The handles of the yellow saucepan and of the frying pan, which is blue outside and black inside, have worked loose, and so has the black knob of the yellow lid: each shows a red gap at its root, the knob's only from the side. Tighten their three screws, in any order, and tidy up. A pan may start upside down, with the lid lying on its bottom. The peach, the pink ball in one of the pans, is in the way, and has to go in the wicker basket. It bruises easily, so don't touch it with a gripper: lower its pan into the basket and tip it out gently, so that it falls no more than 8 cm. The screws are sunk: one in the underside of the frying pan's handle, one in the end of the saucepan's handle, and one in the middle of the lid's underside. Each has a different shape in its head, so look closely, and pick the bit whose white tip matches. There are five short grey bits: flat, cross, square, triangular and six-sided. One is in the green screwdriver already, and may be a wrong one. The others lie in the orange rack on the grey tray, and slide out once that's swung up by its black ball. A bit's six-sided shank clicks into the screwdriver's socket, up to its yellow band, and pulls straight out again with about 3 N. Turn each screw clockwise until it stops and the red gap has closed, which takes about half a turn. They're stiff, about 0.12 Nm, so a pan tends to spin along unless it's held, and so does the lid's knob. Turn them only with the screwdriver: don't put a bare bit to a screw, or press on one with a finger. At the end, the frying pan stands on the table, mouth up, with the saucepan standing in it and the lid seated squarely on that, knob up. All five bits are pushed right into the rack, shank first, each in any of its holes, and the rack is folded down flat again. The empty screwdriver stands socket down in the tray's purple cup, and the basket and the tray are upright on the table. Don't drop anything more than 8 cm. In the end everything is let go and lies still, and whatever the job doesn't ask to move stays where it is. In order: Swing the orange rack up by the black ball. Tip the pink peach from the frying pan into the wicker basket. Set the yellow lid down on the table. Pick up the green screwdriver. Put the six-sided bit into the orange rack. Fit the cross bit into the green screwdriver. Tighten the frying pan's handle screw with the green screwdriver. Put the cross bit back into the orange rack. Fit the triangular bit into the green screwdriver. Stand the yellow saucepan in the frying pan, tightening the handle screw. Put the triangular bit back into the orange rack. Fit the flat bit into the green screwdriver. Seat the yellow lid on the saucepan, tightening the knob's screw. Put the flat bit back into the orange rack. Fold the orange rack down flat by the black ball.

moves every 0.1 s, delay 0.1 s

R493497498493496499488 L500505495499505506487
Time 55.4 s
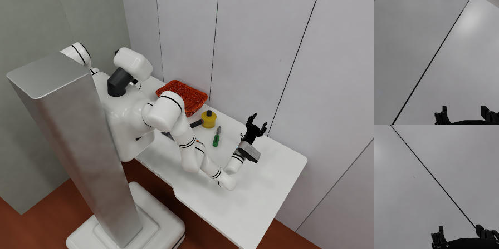C546 R589698450555468577576556469062e509685387 L449689554560452564546456423062e389681479

R487495495486492499488 L500510490497510512487
R483498493483492498493 L492515491496511516492
R482500493482491499500 L493514491497511516500
R483497492482491499500 L495513490497511515500
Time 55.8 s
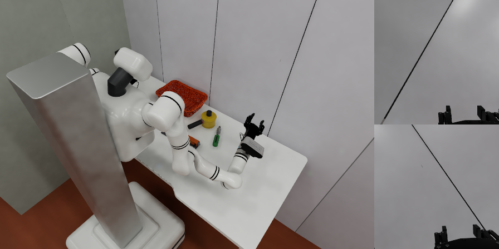C546 R583695449543486589582549469051e501687384 L450693549578467554540460418050e372676479

R484497491483491498500 L496513490497512515500
R484497492483491498500 L496513490497512516500
R485496491482491497500 L497512490498511516500
R484496491482490497500e508495472 L496512489497511516500
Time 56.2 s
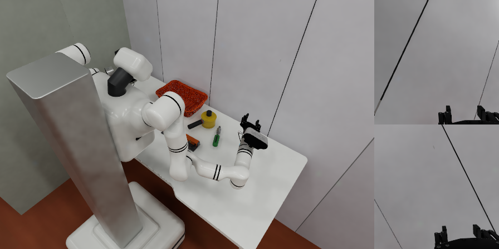C546 R576693446530508595587539469051e501686377 L449698544591488540534464413050e359666483

R485497490483490498500e511493470 L496512489497512515500
R486498487483491497500 L495511490497511516500
R484499488482491497500 L496510489497511516500
R483499488482490497500 L494509489497510516500
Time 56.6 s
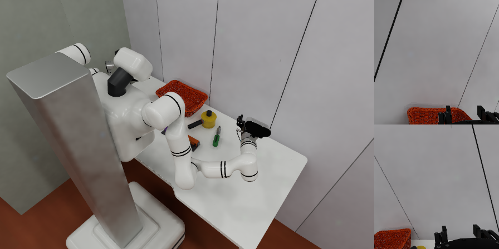C546 R568692442515533593592530475051e507682366 L448703538596513523526465410050e351650490

R483500487483490497500 L493509489497509517500
R483501486483490498500 L492508489496508517500
R482502486483490498500 L491508490496508518500
R482503485483490497500 L489506489497507518500
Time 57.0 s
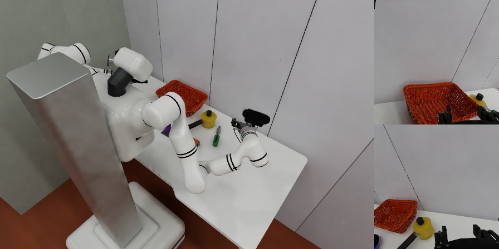C546 R561692437504552585595524481051e514677361 L445707533593535511524464410050e349636496

R480504485483490497500 L488504490497506518500
R480505484483490497500 L486504489496504519500
R480505484483489497500 L486502491497503519500
R480504484483490498500 L484501491498501518500
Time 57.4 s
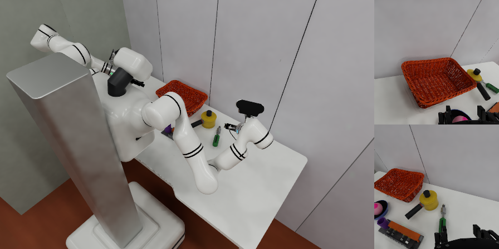C546 R552695430495572570598517490051e523670356 L440709527581558502529463411050e352618501

R480504485483490498500e521474487 L484499491498500518500
R480504485483489497500e521470486 L483498490497500519500
R482504483484490497500 L484496494499500518500
R490502490491494498500 L492495499501501510500
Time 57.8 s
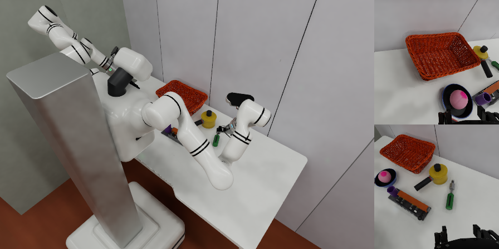C546 R543697424488586549599514500051e530661353 L433710522563578499540467414050e358602503

R491501492492494498500e511480493 L495496499501501508500
R488502491490494499500e512475492 L491500495498499510500
R491501490491495498500 L494496496500501509500
R494501494494496498500 L496496498500501507500
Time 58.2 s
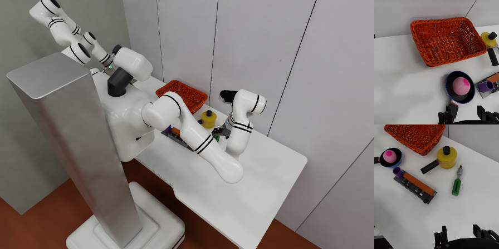C546 R538698421486592537599513505051e535654352 L429709520552586498545471416050e364593503

R496500497497497499500 L497497498500501506500
Re502487492 L497498497500501506500
Re501487490 L497498497500501506500
R501500498 L497498498500500506500
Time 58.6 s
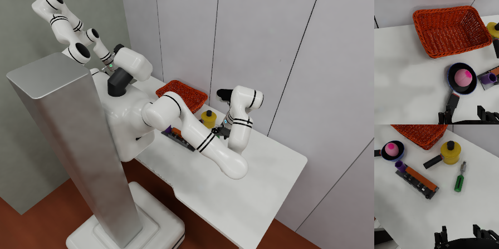C546 R537698420486593535599512507051e537650351 L426709518543590496548473416050e368589503

L497498497500501505500
L498498497500501505500
L499498499499500503500
Re500495496 L503498500
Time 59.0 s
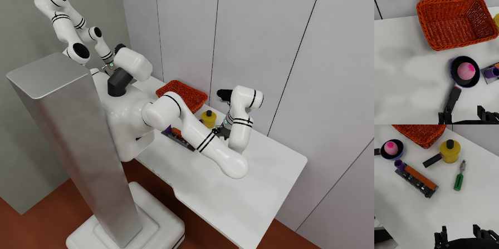C546 R537698420486593535599512507051e537649350 L425708517537593495550476417050e372586503

Re500495496
hold
hold
hold
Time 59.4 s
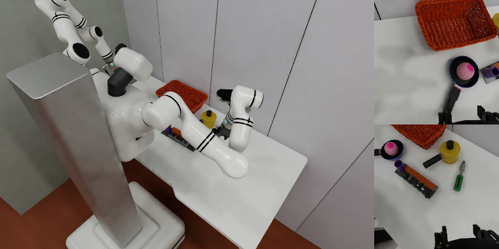C546 R537698420486593535599512507051e538648351 L425708517537593495550476417050e372586503

R493498511497506505485
R487496522494512509485
R485496529494513509491
R483499529493513508500
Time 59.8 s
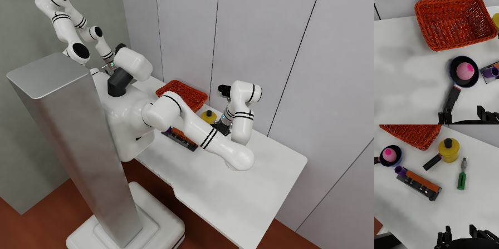C546 R532698426480594529597523490037e542647358 L425708517537593495550476417050e372586503

R482506527492512507500
R480512527492511506500
R487509518495506503500
R487511517495505501500
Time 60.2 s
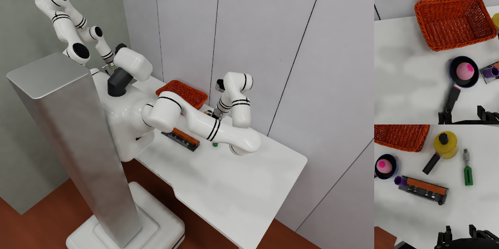C546 R525703435477595521591529470037e547647373 L425708517537593495550476417050e372586503

R483520517491510501500
R482518518493507501500
R484520516494506498500
R484525515493507496500
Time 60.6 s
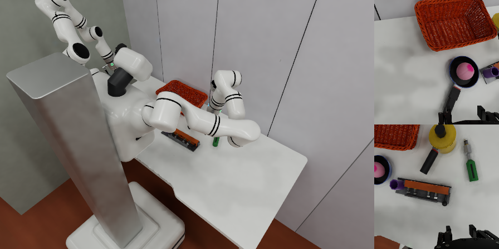C546 R518712440480597511586522455037e546651384 L425708517537593495550476417050e372586503

R482527516493506496500
R489515512497504498500
R491517510498503497500
R492528510496505494500
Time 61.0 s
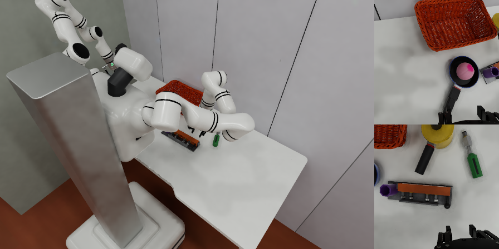C546 R515720444486599506584515448037e544655392 L425708517537593495550476417050e372586503

R488530511496504495500
R492519509498503497500
R495516507499502497500
R497518507499502496500
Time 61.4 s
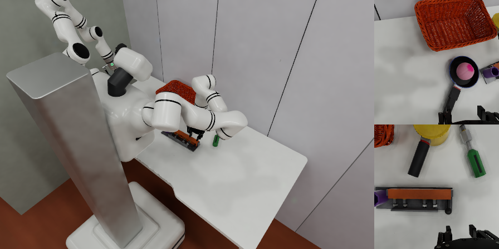C546 R512730446492600502582507443037e540659398 L425708517537593495550476417050e372586503

R495516506499502496500
R496512505500502497500
R497510504
R498509503500501499500
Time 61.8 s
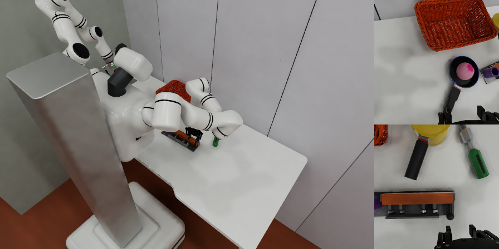C546 R511735448497600502581503442037e537662401 L425708517537593495550476417050e372586503

R498508502499501498500
R498508502
R498507503500501499500
R499507502499501498500
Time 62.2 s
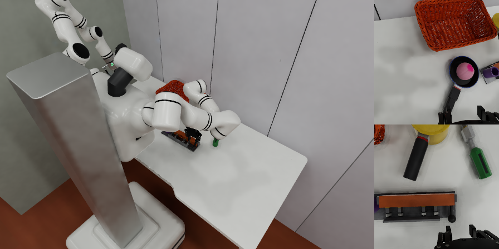C546 R510738449499600501581501441037e536663402 L425708517537593495550476417050e372586503

R499505501
R499501502
hold
hold
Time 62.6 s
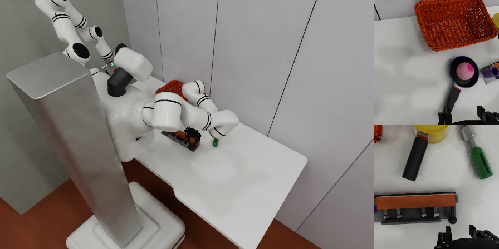C546 R510739449500600500580500441037e534665403 L425708517537593495550476417050e372586503

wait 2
R499516501
R498531501
R496531499
R497526500
R498525500
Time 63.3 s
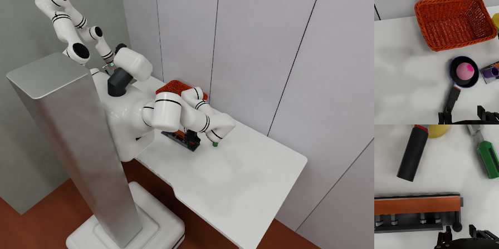C546 R510751450501600500580499441037e532667402 L425708517537593495550476417050e372586503

R499515499
R499504499
R500500500501500501464
R500500500501500501464
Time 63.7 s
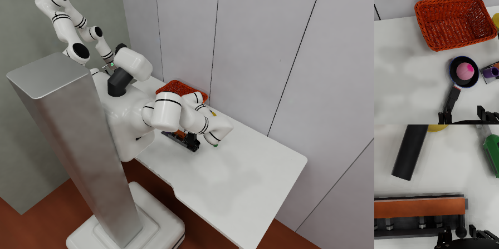C546 R509755449500600500581500441023e531669401 L425708517537593495550476417050e372586503

R500500499500500500478
R500500499500500500481
R500500500500500500481
R500500500500500500481
R501492501
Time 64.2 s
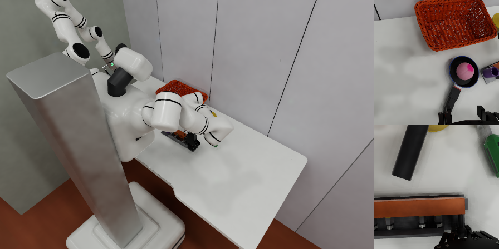C546 R509754449500600500580500441020e531669401 L425708517537593495550476417050e372586503

R502485502
R505483506
R506483508
R508485510
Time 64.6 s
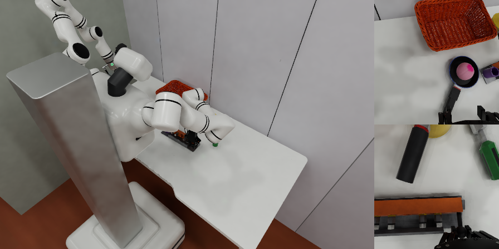C546 R511748451500600500580500440020e532667403 L425708517537593495550476417050e372586503

R509487512
R510490513
R510492513
R508494511
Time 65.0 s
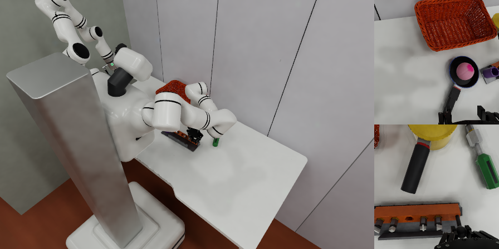C546 R514744455499600499581500441020e533664406 L425708517537593495550476417050e372586503

R506497508
R505499506
R505499507
R506499509
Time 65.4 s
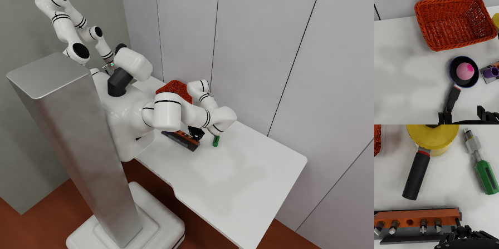C546 R515744457499600499581500441020e534663408 L425708517537593495550476417050e372586503

R506499509
R506500508
R504500505
R502500502
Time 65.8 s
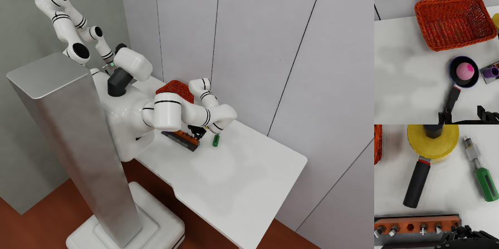C546 R517743460500600500581500441020e534662409 L425708517537593495550476417050e372586503

hold
hold
hold
R501500501500500500517
R500500501500500500517
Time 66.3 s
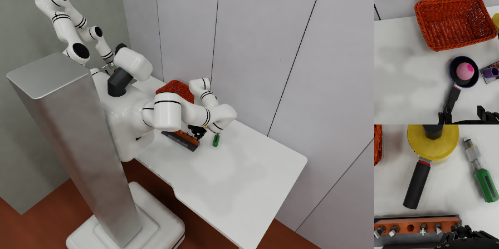C546 R517743460500600500580500441021e534662409 L425708517537593495550476417050e372586503

R500500501500500500515
hold
hold
hold
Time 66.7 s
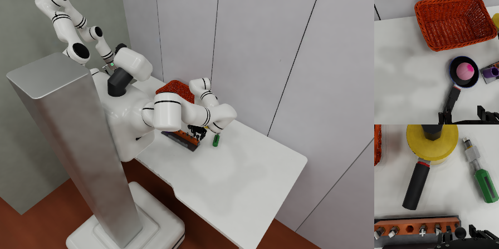C546 R518743460500600500580500441036e534661410 L425708517537593495550476417050e372586503

hold
R494481497500497500500
R489462493500494500500
R485473489501489500500
R483492486500487499500
R482500484499489500500
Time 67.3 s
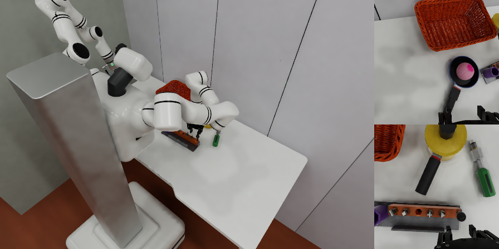C546 R511733456500600500588500453036e535659410 L425708517537593495550476417050e372586503

R489500492500494500500
R491501492499495500500
R490501492499494500500
R489501492500494500500
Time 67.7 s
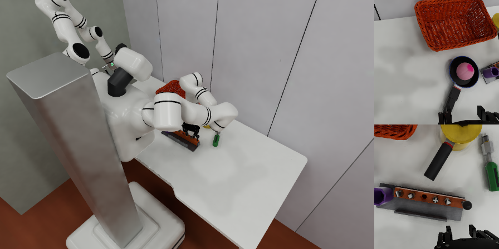C546 R507733453500600500592500461036e535660410 L425708517537593495550476417050e372586503

R491501493500496500500
R493501494500497500500
R494501495500496500500
R494501495499496500500
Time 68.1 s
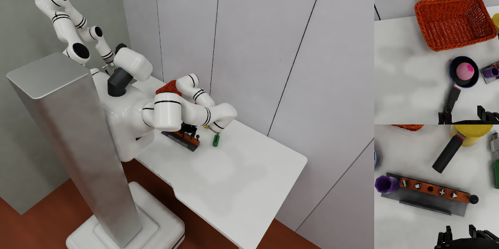C546 R503733451500600501594500467036e534661410 L425708517537593495550476417050e372586503

R494501495499497500500
R495501496500497500500
R497500498
hold
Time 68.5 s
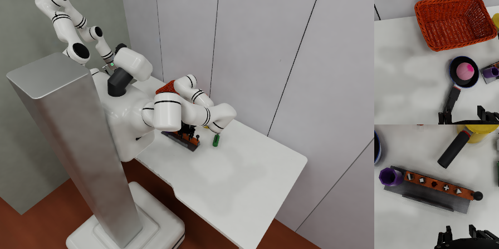C546 R502734450500600500596500471036e534662410 L425708517537593495550476417050e372586503

hold
hold
L501514497504505497500
L503529493508510495500
L499537487507509495500
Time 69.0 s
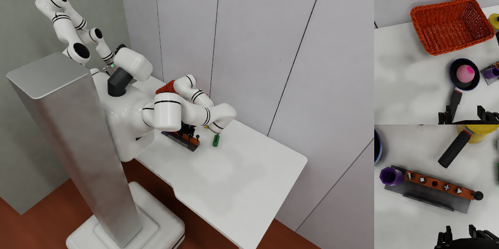C546 R502734450500600500596500471036e534662410 L427713517541591499541480411050e369591505

L501537488507509495500
L498538487506508495500
L501536486506510494500
L497523490503504498500
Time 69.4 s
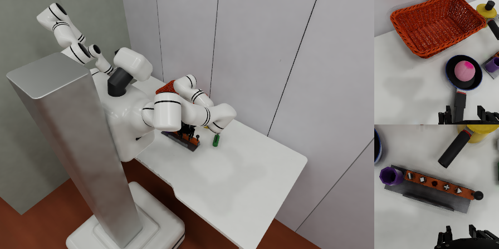C546 R502734450500600500596500471036e533662410 L429727514549587502524489403050e363606508

L498520490502504498500
L504520493505507496500
L500523490504505497500
L501513493502503498500
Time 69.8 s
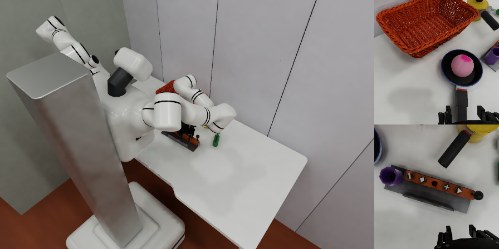C546 R502734450500600500596500471036e533662410 L429735511553585504516494401050e357618506

L500510496501503498500
L501510497502504498500
L500511493502503499500
L501509495502502498500
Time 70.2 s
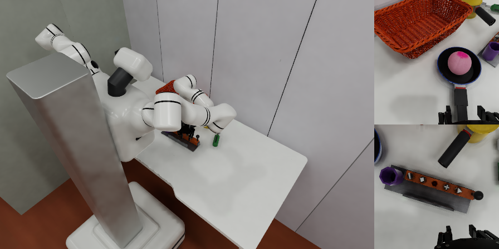C546 R502734450500600500596500471036e533662410 L430740509555583504511497401050e354625504

L501507498502502498500
L499508496
L501507496501502499500
L501506498502502499500
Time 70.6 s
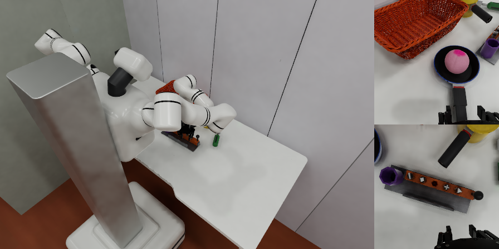C546 R502734450500600500596500471036e533662410 L430742509557582504508500400050e353629502

L500505497
L500502499
hold
hold
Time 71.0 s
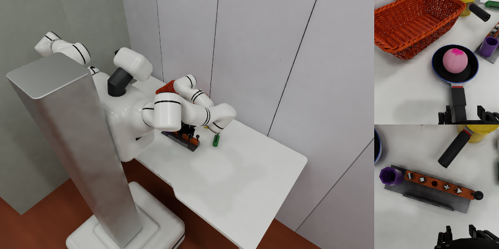C546 R502734450500600500596500471036e533662410 L430744508557582504507500400050e353633502

hold
L508513501500501500500
L517525502
L517519499
L515514498
L512517499
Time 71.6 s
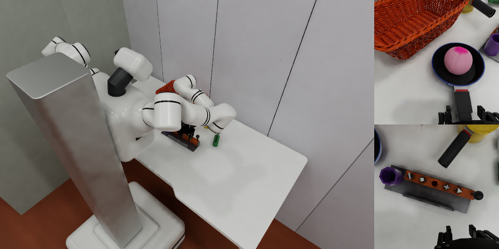C546 R502734450500600500596500471036e533662410 L435751509557582504507500400050e357639503

L509510498500500499460
L504502497500500499460
L500500499500500500463
L500500499500500500473
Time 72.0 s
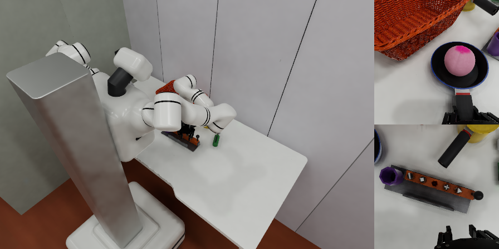C546 R502734450500600500596500471036e533662410 L437754509558582504507500400028e358642503

L499500499500500500472
L499500499500500500472
L500482499
L500463499
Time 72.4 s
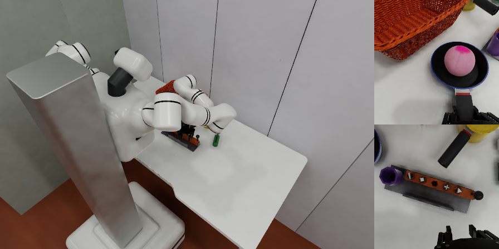C546 R502734450500600500596500471036e533662410 L437751507558582504507500400028e358638504

L500454504
L498454507
L498473505
L498492505
